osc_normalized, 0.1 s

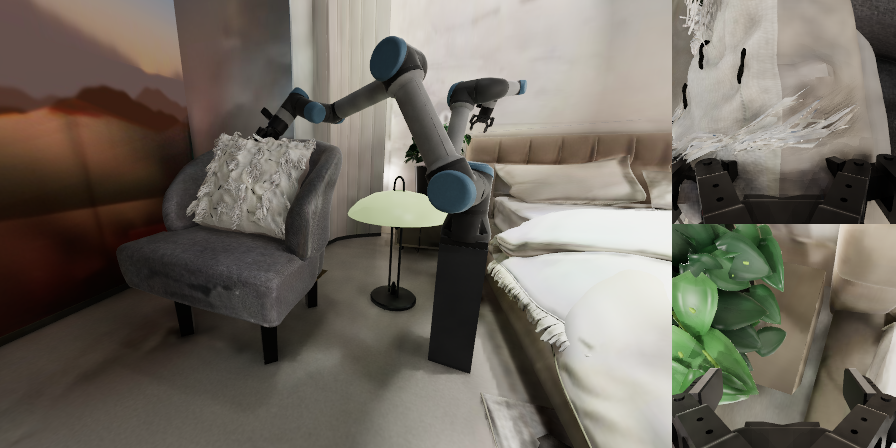R 32 -949 827, 29 -27 -92, -89 -43 -15, 85. L 807 327 682, 43 46 -78, 12 -88 -45, 15. Camera -26 1219 664, 45 -86 -24, -88 -47 0

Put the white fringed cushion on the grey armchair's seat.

[0.000, 0.000, 0.000, 0.000, 0.000, 0.000, -1.00, 0.005, -0.031, -0.017, 0.005, 0.007, -0.001, 1.00]
